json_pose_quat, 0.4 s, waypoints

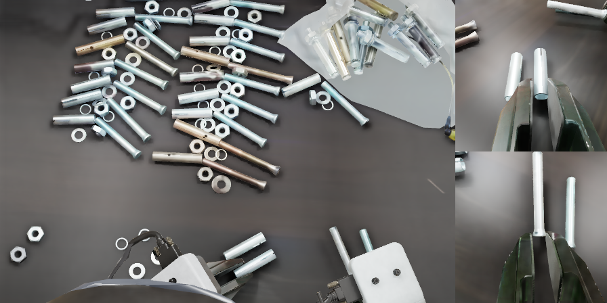R 185 -146 25, 53 26 -81, 43 -90 -1, 10. L 195 -20 15, 53 -76 -38, -82 -58 1, 10. Camera 85 -19 759, 31 3 -95, 9 -100 0
{"right": {"position": [0.185, -0.146, 0.025], "rotation": [0.073, -0.927, -0.210, -0.302], "gripper": 0.010}, "left": {"position": [0.195, -0.020, 0.015], "rotation": [0.259, 0.740, -0.380, 0.491], "gripper": 0.010}}

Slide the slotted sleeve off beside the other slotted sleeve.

{"right": {"position": [0.180, -0.147, 0.018], "rotation": [0.068, -0.937, -0.193, -0.284], "gripper": 0.000}, "left": {"position": [0.192, -0.024, 0.014], "rotation": [0.262, 0.736, -0.386, 0.490], "gripper": 0.000}}
